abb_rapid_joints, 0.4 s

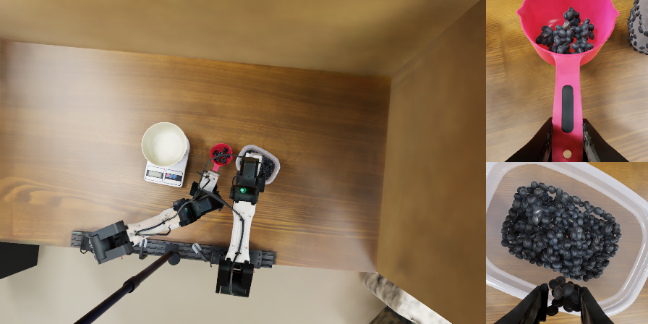R joints -2 87 56 -42 9 -2, 317 -287 91, 29 -16 -94, -4 -99 16, 21. L joints -62 117 69 -12 -29 -38, 286 -124 39, 64 -17 -75, -28 -96 -2, 20. Camera 271 -250 1342, 7 1 -100, 10 -99 0
T_ROB_R: MoveAbsJ [-2.1,86.7,56.0,-42.3,8.8,-2.3], vmax, fine, tool0;
T_ROB_R: g_MoveTo 21.4;
T_ROB_L: MoveAbsJ [-62.3,116.7,69.2,-11.8,-29.4,-38.1], vmax, fine, tool0;
T_ROB_L: g_MoveTo 19.9;

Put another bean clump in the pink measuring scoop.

T_ROB_R: MoveAbsJ [0.0,81.5,55.6,-42.9,9.0,-2.0], vmax, fine, tool0;
T_ROB_R: g_MoveTo 19.7;
T_ROB_L: g_MoveTo 0.0;
